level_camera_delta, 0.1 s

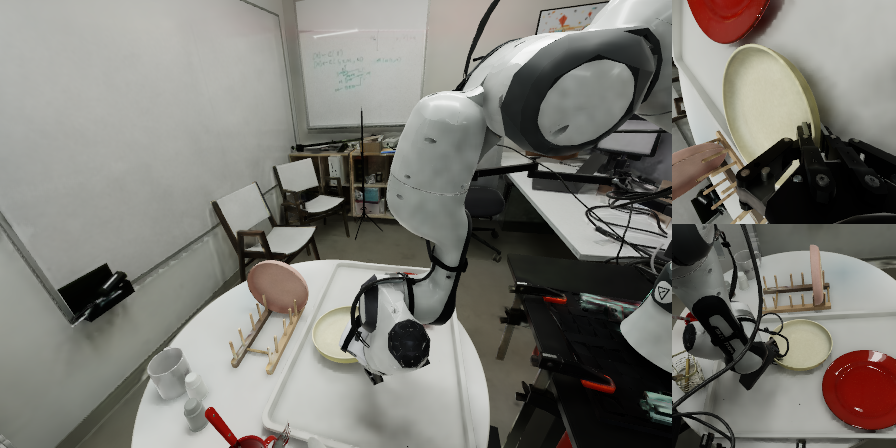R 20 639 485, -20 81 56, 27 59 -76, 14. Camera 670, -3 44 90, 100 7 0

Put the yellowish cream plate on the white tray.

R501501498499500499514
